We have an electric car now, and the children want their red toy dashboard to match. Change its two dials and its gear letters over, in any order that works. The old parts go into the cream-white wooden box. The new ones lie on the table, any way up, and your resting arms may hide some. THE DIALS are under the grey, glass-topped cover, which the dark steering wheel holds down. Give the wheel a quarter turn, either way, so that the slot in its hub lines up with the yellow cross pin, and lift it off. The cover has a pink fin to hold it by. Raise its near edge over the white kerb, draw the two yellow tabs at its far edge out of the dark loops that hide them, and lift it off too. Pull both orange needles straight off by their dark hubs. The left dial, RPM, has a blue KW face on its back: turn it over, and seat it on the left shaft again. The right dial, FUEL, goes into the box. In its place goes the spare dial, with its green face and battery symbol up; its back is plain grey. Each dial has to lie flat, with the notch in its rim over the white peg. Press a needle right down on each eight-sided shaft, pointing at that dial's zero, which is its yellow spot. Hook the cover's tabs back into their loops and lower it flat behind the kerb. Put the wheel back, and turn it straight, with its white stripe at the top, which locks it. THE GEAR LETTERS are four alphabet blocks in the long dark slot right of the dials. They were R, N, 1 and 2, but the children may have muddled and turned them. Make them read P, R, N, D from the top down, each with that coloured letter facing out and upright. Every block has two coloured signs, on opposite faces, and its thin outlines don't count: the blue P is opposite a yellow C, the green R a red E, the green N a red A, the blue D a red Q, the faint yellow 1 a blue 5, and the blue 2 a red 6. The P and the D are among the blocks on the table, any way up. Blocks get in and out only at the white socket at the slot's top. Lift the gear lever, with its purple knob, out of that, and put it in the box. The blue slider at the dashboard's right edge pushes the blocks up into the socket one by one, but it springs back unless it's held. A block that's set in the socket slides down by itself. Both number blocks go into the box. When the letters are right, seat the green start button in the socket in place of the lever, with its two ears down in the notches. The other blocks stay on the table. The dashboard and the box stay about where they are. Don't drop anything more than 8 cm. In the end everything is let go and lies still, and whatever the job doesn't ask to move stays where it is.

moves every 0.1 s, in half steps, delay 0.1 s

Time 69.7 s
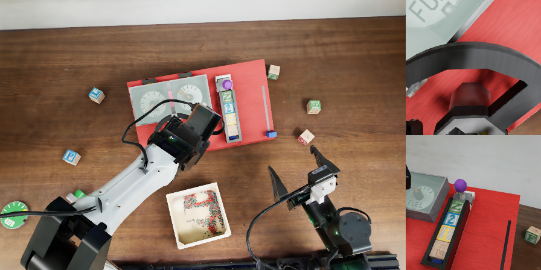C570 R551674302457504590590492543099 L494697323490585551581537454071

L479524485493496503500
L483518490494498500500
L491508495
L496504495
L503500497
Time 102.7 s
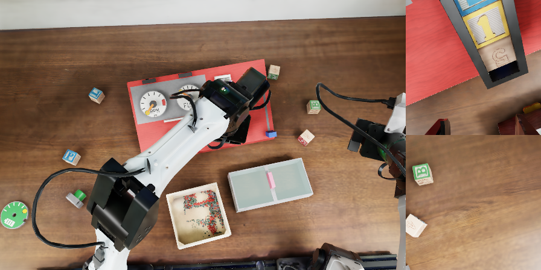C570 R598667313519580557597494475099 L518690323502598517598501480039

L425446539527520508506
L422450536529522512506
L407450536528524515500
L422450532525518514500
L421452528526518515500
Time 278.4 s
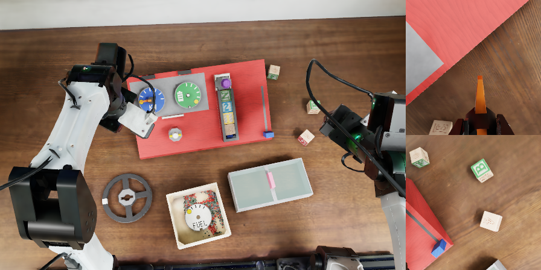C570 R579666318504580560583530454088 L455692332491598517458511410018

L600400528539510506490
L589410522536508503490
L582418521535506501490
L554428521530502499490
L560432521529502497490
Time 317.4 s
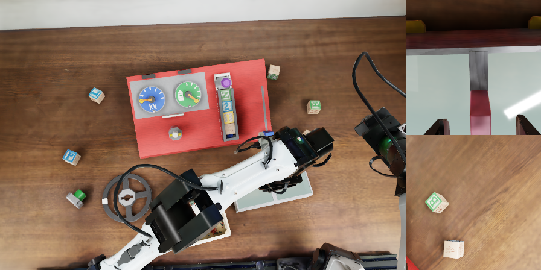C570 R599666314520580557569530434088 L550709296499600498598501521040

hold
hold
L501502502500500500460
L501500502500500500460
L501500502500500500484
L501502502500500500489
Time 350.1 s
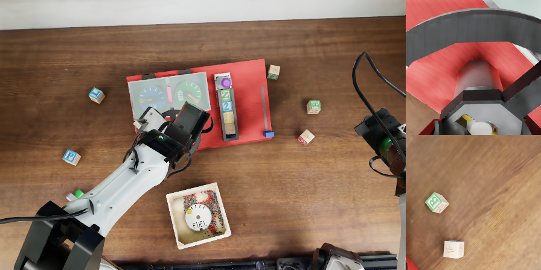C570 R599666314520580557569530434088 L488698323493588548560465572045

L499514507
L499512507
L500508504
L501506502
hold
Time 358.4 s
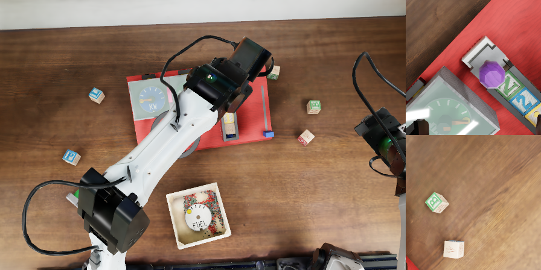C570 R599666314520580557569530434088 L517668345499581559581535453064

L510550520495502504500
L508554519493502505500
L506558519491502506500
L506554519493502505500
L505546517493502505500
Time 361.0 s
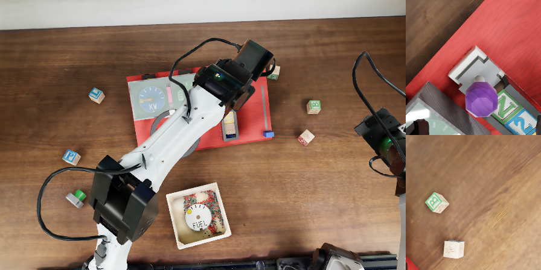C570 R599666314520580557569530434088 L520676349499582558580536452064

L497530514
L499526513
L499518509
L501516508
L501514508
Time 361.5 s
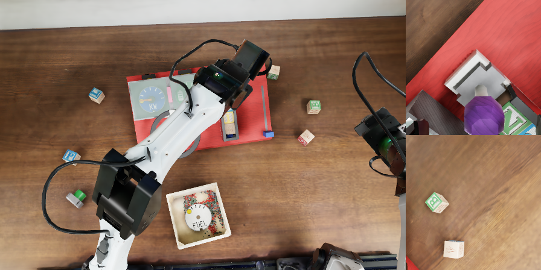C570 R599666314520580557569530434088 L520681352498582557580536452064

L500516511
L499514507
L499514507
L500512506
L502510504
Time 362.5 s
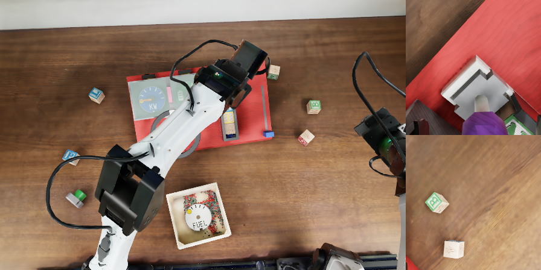C570 R599666314520580557569530434088 L520684354498582557580536451064

L500502500500500500460
L500502500498500501460
L500500500501500502475
L501500502500500500477
L500500500500500500477
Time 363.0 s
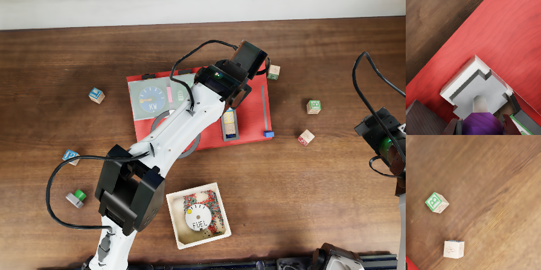C570 R599666314520580557569530434088 L520684354498582557580536451024

L500500500501500502477
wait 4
L499494498
L500488496
L501484493
L501478491
L500472496
L500464500
L501456497
L500450496
L502442488
L503434486506498500490
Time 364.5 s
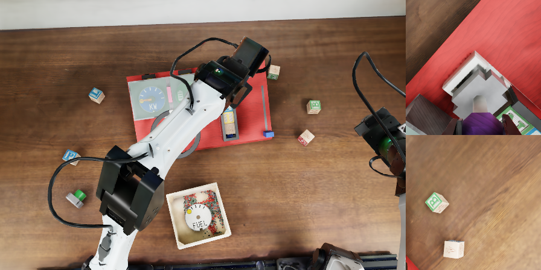C570 R599666314520580557569530434088 L519682353498584555579535450024

L505442491507498497490
L509448496509498494490
L510456498510498494490
L510458498510498494490
L510458498510498494490
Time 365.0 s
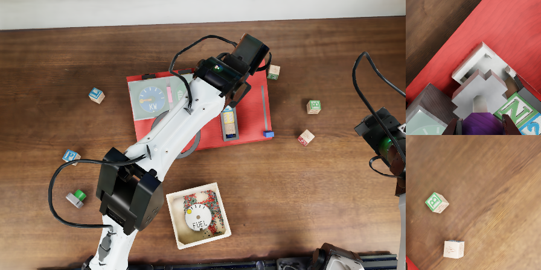C570 R599666314520580557569530434088 L518679352496584554578536450024

L510458498510498494490
L510460498509498494490
L509460501508500493490
L503466501507500495490
L499476498
L499482498
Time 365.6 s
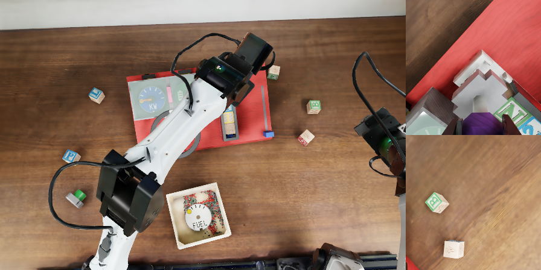C570 R599666314520580557569530434088 L519676352497583556579536451024

L499490498
L499496498
hold
hold
hold
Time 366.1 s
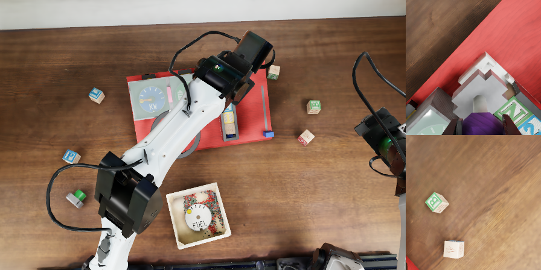C570 R599666314520580557569530434088 L519674352498582557580536452024

hold
R481508506499490498488 L508494471496496495490
R463514511497478499488 L513486443492494490490
R451520513495472498494 L520480427490492487490
R444534516494466496483 L517490415487488484490
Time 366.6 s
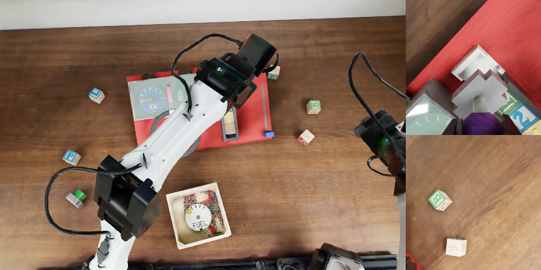C570 R596666315518580558572530437076 L521671347498583556581534452024

R443544519494464496483 L513514410481486484490
R443552519491462495492 L512534407477484486490
R460542512492472497500 L510538433480488489490
R456544509492472497485 L507538432478486489490
R451546511494468496485 L501538422477484490490
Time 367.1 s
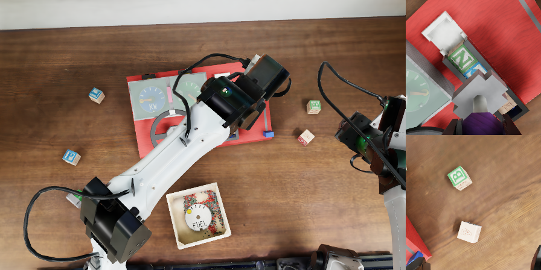C570 R587672319508580559583527452056 L524667332502586551587524456024

R441556513492464497493 L501538407474482489490
R455544507492472497500 L504532431480488489490
R454546504492472497486 L500534431480486489490
R448548504494470496486 L492542423477482492490
R439560503491464495493 L492544406475480491490
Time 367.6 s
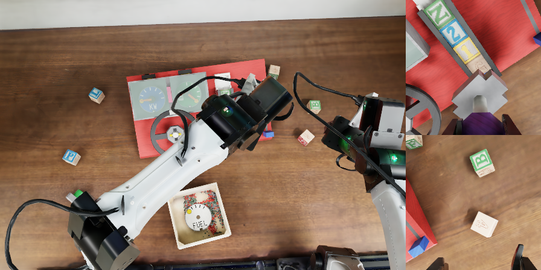C570 R578678321499581558591525467035 L524669318504590544592514462024

R456548498492472497500 L495538431478486494490
R455548497492472497485 L491538430478484494490
R449550497494468496485 L484544424477482496490
R437562493494464496493 L480550404473480498490
R453550491494472496500 L487542430478484498490
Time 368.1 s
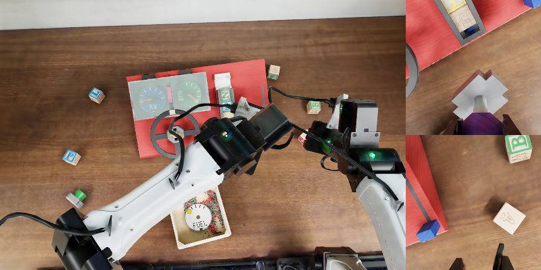C570 R569687322491583556596522484017 L522671304504593535595507470024

R454550488494472496488 L481542432478480498490
R450554488494468496488 L474550426476478499490
R439566484491464495500 L469554409474478500490
R455552484492472497500 L478544431478482500490
R456550483494472496496 L473546433479480502490
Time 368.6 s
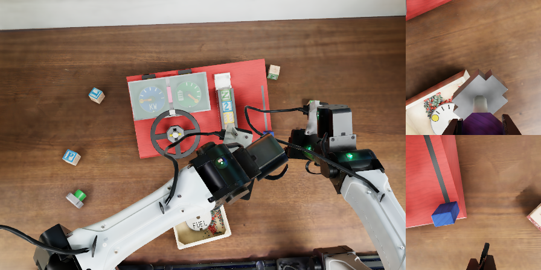C570 R560696321483584551598520501001 L519674290504596527598502480024

R454554482497470497500 L467554429478478505490
R447566476494466496500 L462558416474478506490
R453574480492470497500 L459562415474476506490
R462576492494476496500 L456566419476474505490
R475560491495484498500 L464556439481480506490
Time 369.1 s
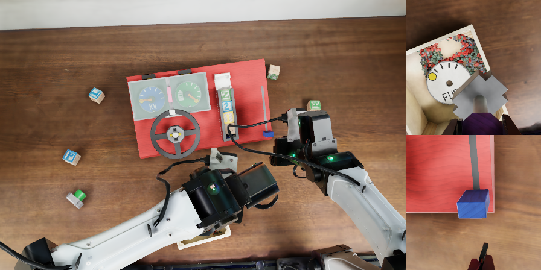C570 R552705320476584548597518517000 L513680277501598519600500492024

R485540484493488499500 L477564460485484506490
R490520485496492500500 L484576472487488505490
R489512489497492499500 L484584476488494507490
R491512489497494499500 L483578479489496509490
R491514489497494499500 L487570484490498508490
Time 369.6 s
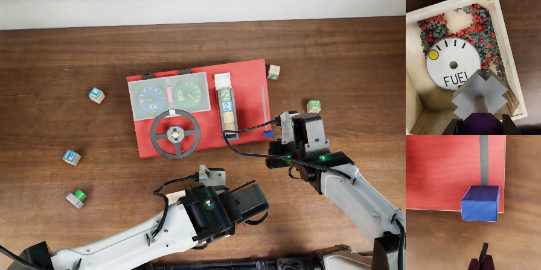C570 R550710320475585546596518520000 L510689272500599516600500500024

R491514489496494500500 L487568484490500508490
R494512490 L485562484489500509490
R497508493 L484560483489500511490
R498504494 L485556484489500511490
R498504496 L482558483489500511490
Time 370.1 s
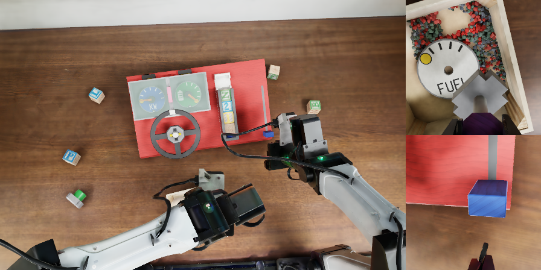C570 R549711319474585545596518523000 L510694272502599516600498501024

L482560483489500511490
L482558483488500513490
L482556483488500513490
L482556483488500513490
L482552483489500511490
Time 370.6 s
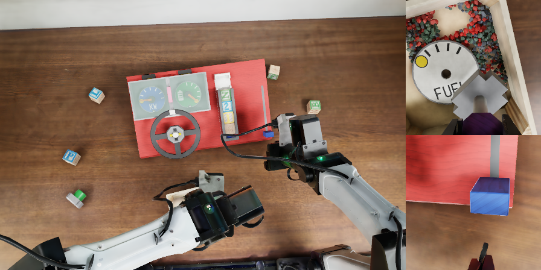C570 R549711319474586544596518523000 L510697272502599516600498501024

L482546483489500511490
L481542484489500511490
L482542483489500511490
L482542483489500511490
L482540483489500511490
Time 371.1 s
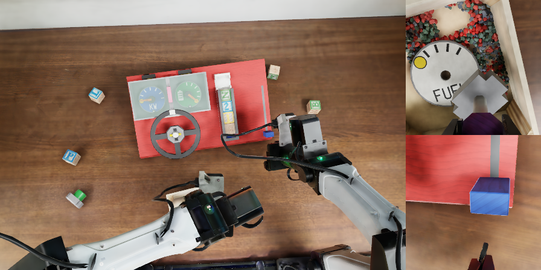C570 R549711319474586544596518523000 L510699272502599516600498501024

L486532486489500511490
L493518492494500507490
L496508495
L497504497
hold
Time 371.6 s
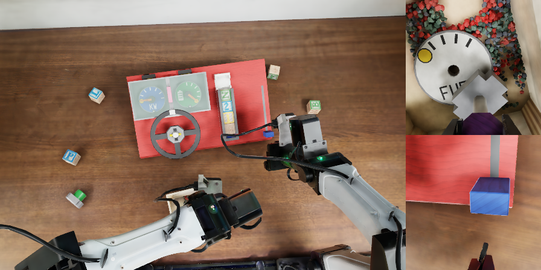C570 R549711319474586544596518523000 L508703270497599512600503500024

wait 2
R500510506 L498500501500500500519
R498520512503496501500 L498500501500500500519
R497528519 L500500500500500500515
R499528520
R501522523 L500476500
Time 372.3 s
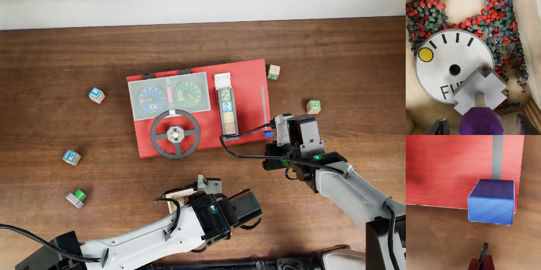C570 R548715320473586544595518524000 L508703270497599511600503501041

R500512526 L500452500
R497494536 L507422508
R496476549509500505500 L526398517506500489500
R494460559514500507500 L541406542513500484500
R497460555516500508500 L548422565519498484500
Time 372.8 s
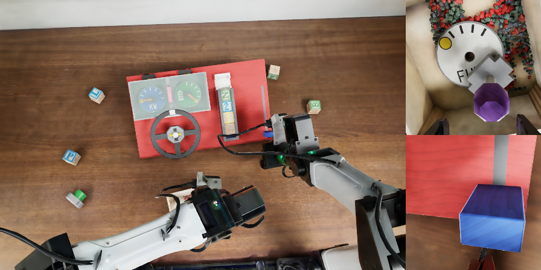C570 R547719322472587541595519525000 L507695270493599509600507500041

R500464552515500509500 L547434578521500487500
R502468547514500507500 L528454569517498495500
R499464550516500508500 L522464575519498499506
R500462552516500508500 L523464583521498498506
R498458559519500510500 L527460599523498497500
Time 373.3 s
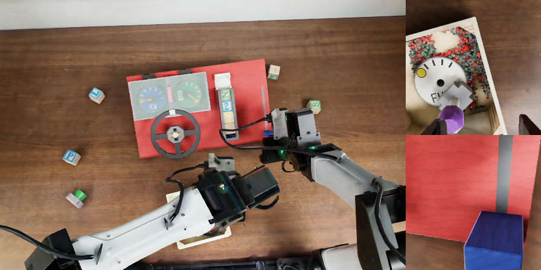C570 R546718325468585542594522526000 L515687280499599517600500502045

R499458556518502508500 L522464582521500498500
R501460549517502506500 L522466586523500497500
R503464544515502505500 L521464593525498498500
R502464542515502505500 L522462608527496498500
R502464542515502505500 L514466587523498499500
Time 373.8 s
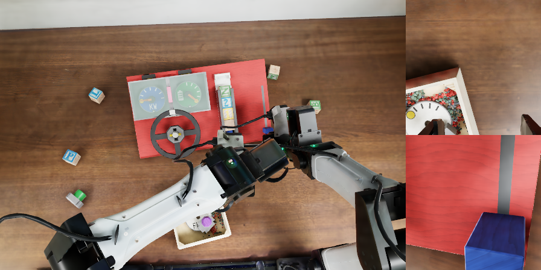C570 R546717327466583544593524527000 L520684294500597525600499504046

R504464542514502503500 L510468589524498501506
R504470535512502502500 L510468598524496501506
R505482524509502501500 L511466612527494502500
R503492512 L505470591522496502500
R503498503 L500470591523496504500
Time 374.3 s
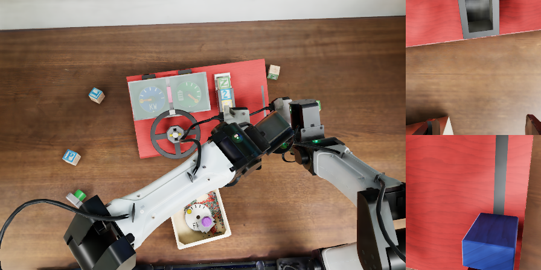C570 R546713332465580549593524528000 L524682309500594535600498506051

L499468598525494503500
L498468611528492504500
L493472589523494504500
L489474589522494506506
L485472597524494505506
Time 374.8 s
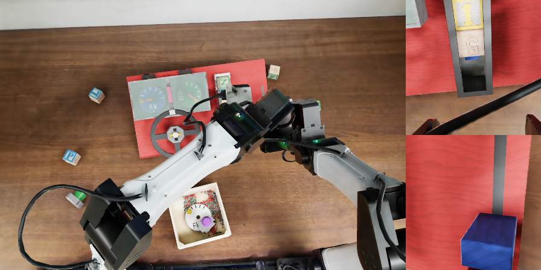C570 R546712332465580549593524528000 L525681323498590544600498509053

L483474613526492507500
L481476590520494507500
L480480584520494507500
L480478579520494507500
L479478580520494507500
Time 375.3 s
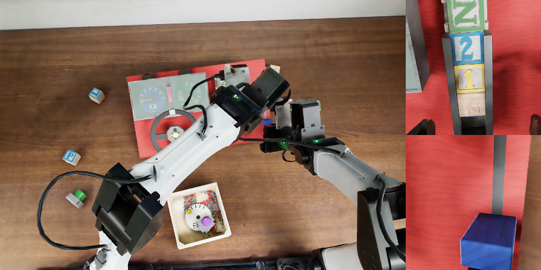C570 R546712332465580549593524528000 L524681338495585552599499513057

L476480573518494508500
L481478555515496505500
L485482547512496504500
L486484545512496504500
L486488545510496504500
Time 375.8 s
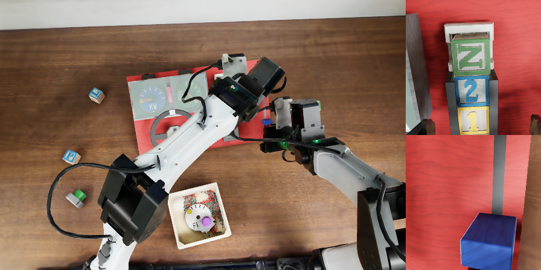C570 R546712332465580549593524528000 L522683346492583556599500514057

L483488544510496504500
L485486543510496503500
L484484541512496502500
L484484541512496502500
L485484536510496503500
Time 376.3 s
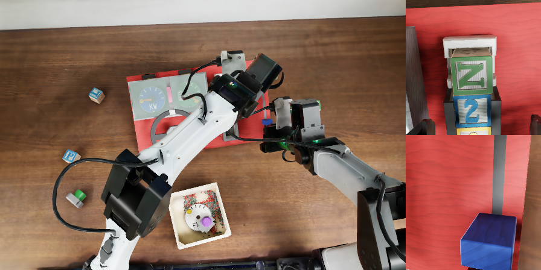C570 R546712332465580549593524528000 L522684349492582557599500515057

L484486530508496503500
L488484529508496503500
L487478527510496503500
L487478527510496503500
L486478525510496503500
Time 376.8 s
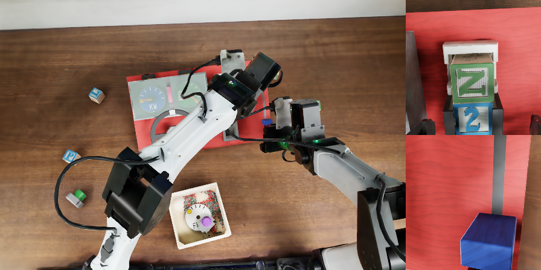C570 R546712332465580549593524528000 L521685350491582557599500515057

L486478525510496503500
L489480522507496501500
L493488514
L498496505
hold
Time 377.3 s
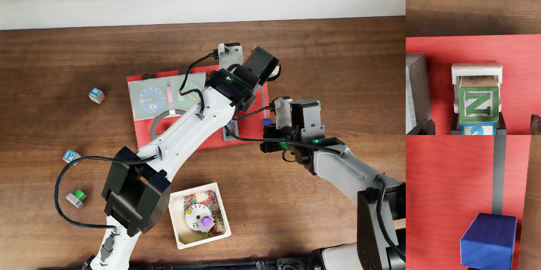C570 R546712332465580549593524528000 L520682354490579560599500517057

hold
hold
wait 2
L500508506
L498516512
L496524517
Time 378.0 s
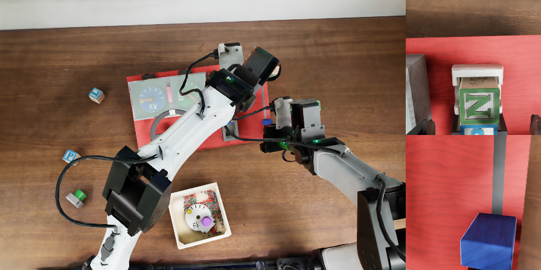C570 R546712332465580549593524528000 L520683354489579560599501517057

L495524519
L496520512
L499518509
L501516508
L499520509
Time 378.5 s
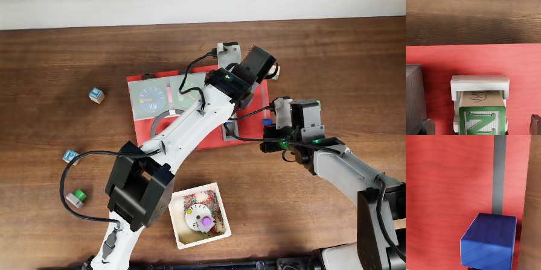C570 R546712332465580549593524528000 L519686357489579560598501517057

L499518509
L499518509
L501518508
L502512506
L503508503
